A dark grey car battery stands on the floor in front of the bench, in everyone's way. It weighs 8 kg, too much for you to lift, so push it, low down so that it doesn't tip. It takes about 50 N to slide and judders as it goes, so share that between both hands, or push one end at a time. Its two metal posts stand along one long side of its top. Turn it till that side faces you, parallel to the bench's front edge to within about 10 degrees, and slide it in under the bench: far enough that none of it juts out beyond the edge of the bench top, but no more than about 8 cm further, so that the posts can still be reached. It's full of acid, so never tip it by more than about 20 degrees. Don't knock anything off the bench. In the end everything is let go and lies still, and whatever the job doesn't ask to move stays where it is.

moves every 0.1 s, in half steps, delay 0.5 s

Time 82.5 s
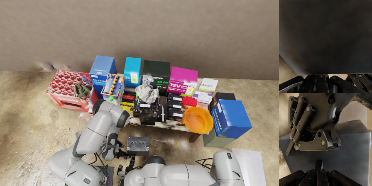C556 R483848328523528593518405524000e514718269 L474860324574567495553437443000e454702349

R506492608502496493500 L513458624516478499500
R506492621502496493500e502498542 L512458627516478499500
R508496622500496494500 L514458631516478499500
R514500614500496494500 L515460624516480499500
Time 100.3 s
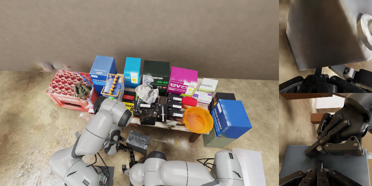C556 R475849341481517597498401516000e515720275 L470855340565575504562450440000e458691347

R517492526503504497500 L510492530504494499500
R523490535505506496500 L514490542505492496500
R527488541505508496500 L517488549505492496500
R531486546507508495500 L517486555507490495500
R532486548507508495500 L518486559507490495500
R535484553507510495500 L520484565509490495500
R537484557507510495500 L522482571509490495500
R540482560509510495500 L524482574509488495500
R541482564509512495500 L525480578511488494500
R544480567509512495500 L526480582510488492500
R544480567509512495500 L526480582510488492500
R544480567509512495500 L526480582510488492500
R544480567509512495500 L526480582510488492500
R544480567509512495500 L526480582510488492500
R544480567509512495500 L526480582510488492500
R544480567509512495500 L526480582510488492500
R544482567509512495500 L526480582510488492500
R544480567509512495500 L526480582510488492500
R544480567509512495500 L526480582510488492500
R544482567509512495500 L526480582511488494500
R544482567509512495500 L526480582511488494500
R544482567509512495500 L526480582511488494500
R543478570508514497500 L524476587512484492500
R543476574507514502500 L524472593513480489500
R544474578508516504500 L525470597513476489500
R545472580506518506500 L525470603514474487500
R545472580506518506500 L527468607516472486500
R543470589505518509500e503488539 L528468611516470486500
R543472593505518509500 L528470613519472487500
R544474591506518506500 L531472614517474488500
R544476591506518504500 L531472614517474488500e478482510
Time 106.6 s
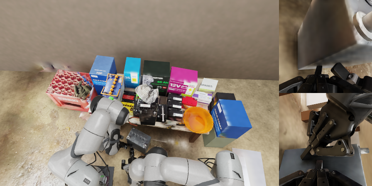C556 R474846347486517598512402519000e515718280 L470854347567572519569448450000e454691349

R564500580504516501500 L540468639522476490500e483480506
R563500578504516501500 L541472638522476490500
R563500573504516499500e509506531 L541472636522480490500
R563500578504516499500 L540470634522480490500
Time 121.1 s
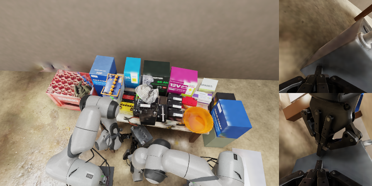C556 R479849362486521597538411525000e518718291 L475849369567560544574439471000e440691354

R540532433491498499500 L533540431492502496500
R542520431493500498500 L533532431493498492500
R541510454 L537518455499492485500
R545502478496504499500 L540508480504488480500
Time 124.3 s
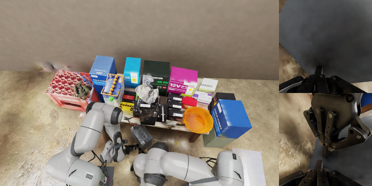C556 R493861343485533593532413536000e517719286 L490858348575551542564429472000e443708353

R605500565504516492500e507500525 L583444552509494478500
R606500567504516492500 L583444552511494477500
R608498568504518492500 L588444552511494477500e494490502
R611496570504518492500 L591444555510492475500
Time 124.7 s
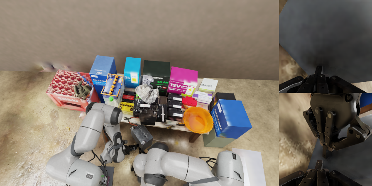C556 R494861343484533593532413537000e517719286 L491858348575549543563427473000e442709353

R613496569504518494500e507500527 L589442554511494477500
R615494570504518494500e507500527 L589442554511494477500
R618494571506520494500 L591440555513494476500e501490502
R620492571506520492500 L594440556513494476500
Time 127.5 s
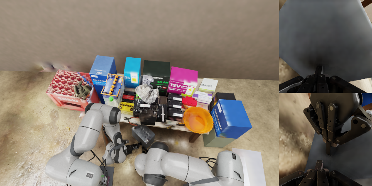C556 R501859345480532593530412537000e516717286 L496853350577541548558423474000e440710354

R608482592511518496500 L574456555511496483500
R608482598513518495500e515508543 L577458558511496483500
R607484601511518496500 L577458558511496483500
R604484599511520496500 L577458556511498483500
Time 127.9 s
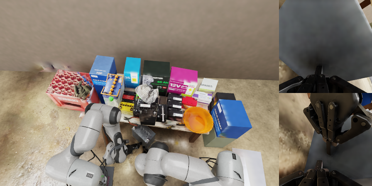C556 R502859346480532593529412537000e516717286 L497853351577540549557422474000e440710354

R604484599511522496500 L579460557511498483500
R604484599511522494500 L580462561511498483500
R604486606513522494500e519510548 L580462561511498483500
R604486604511522494500 L580462561511498483500
R602486606513522494500e520510550 L580462561511498483500
R602486604511522496500 L585464564511498483500
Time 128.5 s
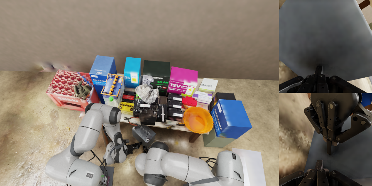C556 R503859346478531592529412537000e516717287 L498852351578540549557422473000e440710353

R600486601511522496500 L588466565511498483500
R600484599511522496500 L588468565509498484500
R595484592511520496500 L584470564510498486500
R594482588511520496500 L581468563510498486500
R598480587513518495500 L584468564510496486500
R600480586513518495500 L581468563509496484500
R602476585513518495500e514506542 L587468567511496483500
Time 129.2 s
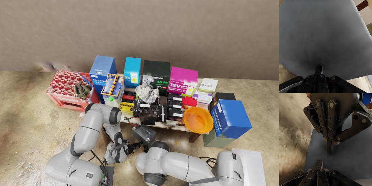C556 R504859347479531593529411536000e517717287 L499852352578538550556422473000e440710353

R603476583514518497500 L589468569511496483500
R601474579514516497500e514506540 L587470569511496483500
R603472579514516497500e514504540 L588468571511496483500e508504497
R605472576514516497500 L591468572511496483500
R607470577516516497500e513504538 L588466571511496483500
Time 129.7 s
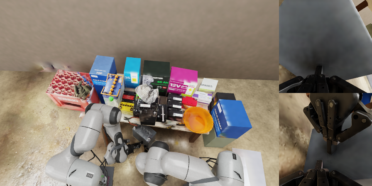C556 R505858348479531593529411536000e517717288 L500851352578538550555421473000e441710353

R608468575516516497500e513504538 L584464571511496483500e506502498
R610466572516516497500 L586464572513496483500
R500500500500500500500 L500500500500500500500
hold
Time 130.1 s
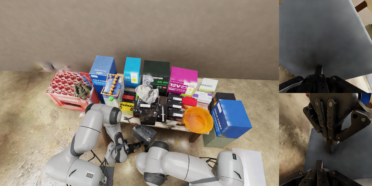C556 R506858348479530593529411536000e517717288 L501851353578537550555421472000e441711353

L497500499
hold
R500502500498496501500 L494510489499504503500
R502502499498494501500 L488520479496508506500
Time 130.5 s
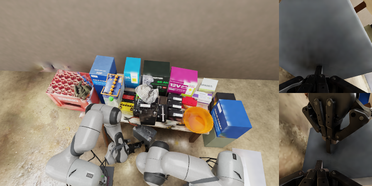C556 R507858348478529593529411535000e517717288 L502851353579536550554421472000e441711353

R502502499499492503500 L490532478496510508500
R504502501498492505500 L495544479495510510500
R504500499498492505500 L500552481496510512500
R504500499498494505500 L504554482494510513500
R502498499498494505500 L505556483494510513500
R502496499498494507500 L504556488494510515500
R503496501499494509500 L506544500498508511500
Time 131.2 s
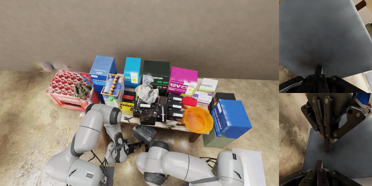C556 R507858348477530593528411536000e517717288 L501851353579537549554421471000e441711353

R503496503498496511500 L510530511499504509500
R512494511501500508500 L515514518499502504500
R522492520502502506500 L515504520501498502500
R531492527503504503500 L523498530502498499500
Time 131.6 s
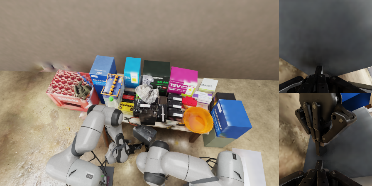C556 R507858348474530592530412538000e517717288 L502857351580541545556423470000e443714352

R539490533505506502500 L528492537503496497500
R540490537504508501500 L530490538503496497500
R546488541506510500500e509504525 L535486545504496494500
R551488544506510500500 L536482549506494494500
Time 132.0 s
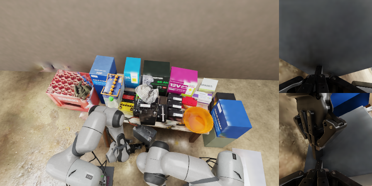C556 R507858348471530591533414539000e517717288 L503860352580542543557425467000e444715351

R555486549508512499500 L539478552506494494500
R557486550508512499500 L542476555507494491500
R563486554508514499500 L544474559507494491500
R566484557508514499500 L548470564509494490500
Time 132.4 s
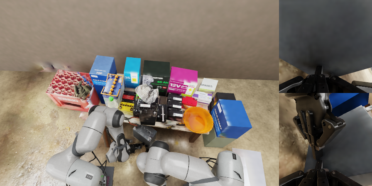C556 R507858348471530591534415540000e517717288 L503860352580542543557425467000e444715351

R569484559508514499500 L548468566509492489500
R569484559509514497500 L548468566509492489500
R569484559509514497500 L548468566509494489500
R569484559509516497500 L548468566509494489500
R569484559509516497500 L548468566509492489500
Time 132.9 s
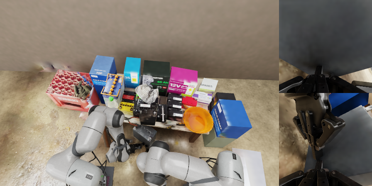C556 R508858348470530591534415540000e517717288 L503860352580542543557425467000e444715351

R569484559509516497500 L548468566509492489500
R569484559509516497500 L548468566509492489500
R569484559509516497500 L548468566509492489500
R569484559509516497500 L548468566509494489500
R573482559509516497500 L548464566509492489500
R579482564509516497500 L549460568509492489500
R582482567509518497500 L547456568509492489500
R586482572511518496500 L545450569509492489500
R589482575511518496500 L543446570508492487500
R592482576511518496500 L541442568508490487500
R594480575511520496500 L539440569508490487500
R595480579511520496500 L539440569508490487500
R597478579511520496500 L539438569508490487500e493468509
R600478580511520496500 L539438571508490487500
R600478582513520495500 L542440572508490487500
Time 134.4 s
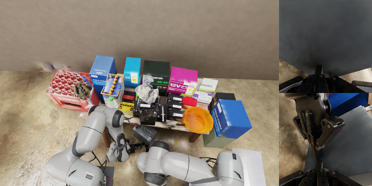C556 R508858348469530590534415540000e517717288 L503860352580542543557424467000e444715351

R600476580514520497500e520506550 L542442572508490487500
R597476579512520498500e520506552 L543444574508490487500
R596478581512520498500 L543446574508490487500
R594478582512520498500 L543446574509490489500
R595476586514522497500e520508552 L540446573509490489500
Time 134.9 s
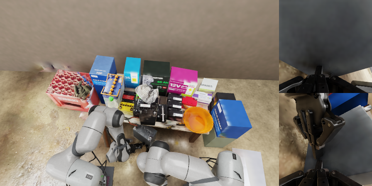C556 R509857349469530590534415540000e517717288 L504859352580541544556424467000e444715351

R598476587514522497500e521508554 L541444575508490487500
R598474582514520497500e520508552 L538444574508490487500
R602474587514522497500e522508556 L543442576508490487500e492472507
R602476587514522497500 L541442577508490487500
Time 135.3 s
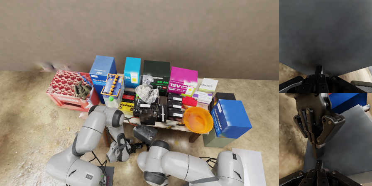C556 R510857349469529590534415539000e517717289 L505858353580540544556424467000e444714352

R605474595515524499500e525510559 L542442579510490486500
R601476596515522499500e527510565 L544442578510490486500
R597478598515522499500e527510567 L544444578510490486500e492474507
R600478599515522499500 L545444580510490486500
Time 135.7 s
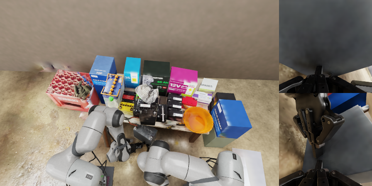C556 R510856349468529590534414539000e517717289 L505858353580539544556424467000e444714352

R598476595515522499500 L545446582510490486500
R596476594515522499500 L539444577510490486500e492474507
R600474592515522499500 L542444579510490486500
R598474587515522499500 L540446579511490488500
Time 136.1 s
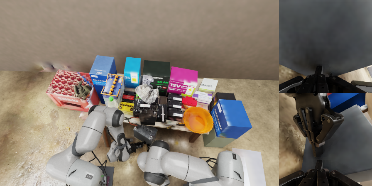C556 R512856350467528590534414539000e517717289 L506857354581539545555423467000e444714352

R595474584515522499500 L539448577509490489500
R593474584514520497500 L538448578509490489500e492476507
R595472586516520499500 L540448579509490489500
R596472587516520499500 L540448579511490488500
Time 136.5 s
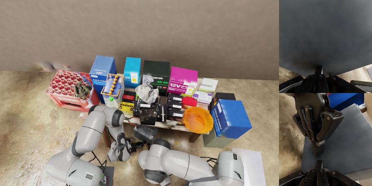C556 R513855351467527590534414538000e518718291 L507856355581537545554423467000e444714352

R593472586515520499500e523508554 L538450580511490488500
R592472589516520499500e525510555 L538450580511490488500
R593472593516520499500 L538448580511490488500
R591472591515520499500 L536448581511490488500
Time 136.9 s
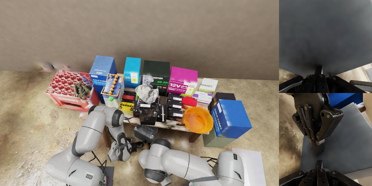C556 R514855352467526591534414538000e518718292 L508855355581536546554422466000e444714352

R586474591515520499500 L536452581511490488500
R585474593515518499500e524508551 L536452581511490488500
R586474595515518499500e525510555 L536450581511490488500
R585474598515518499500 L535450583511490488500
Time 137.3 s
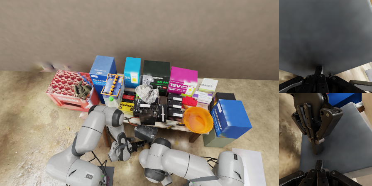C556 R515854352467526591534414537000e518718292 L508855356581535546553422466000e444714352

R582474596515518499500 L535454583511490488500e495482504
R584472596515520499500 L538452584511490488500
R582472596515518499500 L540454586511490488500
R581472601515518499500e527508554 L543456589511490488500e497486503
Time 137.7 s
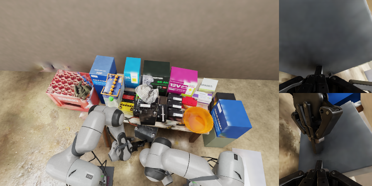C556 R517854354466525591534413536000e519718293 L509854357582534547552422466000e444714352

R583472605515518501500e528510556 L544456591513490487500
R580472608515518501500e528510558 L541454589513490487500
R580472610515516501500 L539452588513490487500
R582472607515516501500e529510560 L534450586513490487500e493486505
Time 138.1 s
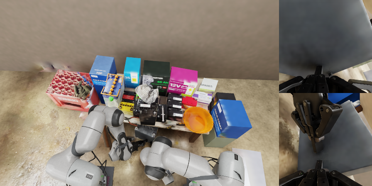C556 R518854354466524591534413536000e519719295 L510853357582533547552422466000e444714352

R580472610517516500500e532510561 L535450588513490487500
R576472609515516501500 L535452588513490487500
R571476607515516499500 L532456586513490487500
R571474602515516499500e530506555 L529456583513490487500
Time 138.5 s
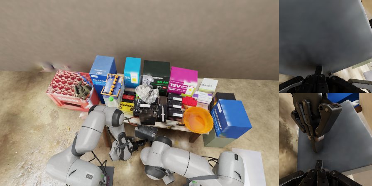C556 R519853355465524591534413536000e520719295 L511853358582533547551422465000e444714352

R570472605515516501500e531508559 L529454585513488487500
R570472605515516501500 L530454587513488487500e495488504
R572472604515518501500 L533454588513488487500
R569472603515516501500 L530456587513488487500
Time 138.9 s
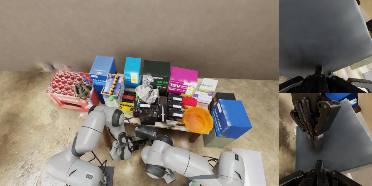C556 R521852357464523591534413535000e520719297 L512852359582531548550421464000e444714352

R562474595513514502500 L524458583511488490500
R562472599515514501500e528504552 L522458581511488488500
R561472602515514501500e529504553 L520456582513488487500
R562472599515514501500e530504555 L520458582513488487500
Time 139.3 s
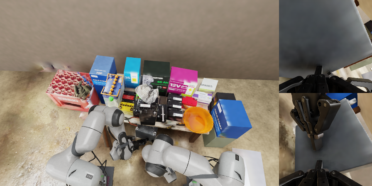C556 R522852358463522590533412535000e521719298 L513851360582530548550421464000e444714352

R562472599513514502500 L520458582513488487500
R559472604515514501500e529504553 L520458582513488487500
R556474608513514502500e529504553 L522458581513488489500
R549476606513516502500e529502553 L522464581511488490500
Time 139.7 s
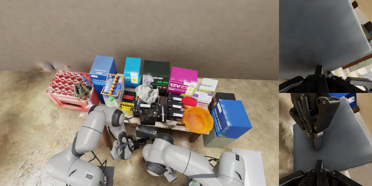C556 R523851359463521591533412534000e521719299 L514850361583529549549421463000e444714352

R500500500500500500500 L500500500500500500500
R500500500 L500500500
R499500498 L497500499
hold
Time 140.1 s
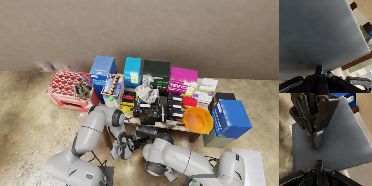C556 R524851360463521590533412534000e522719299 L514850362583528549548421463000e444714352

hold
Re499500496
Re499500496
hold
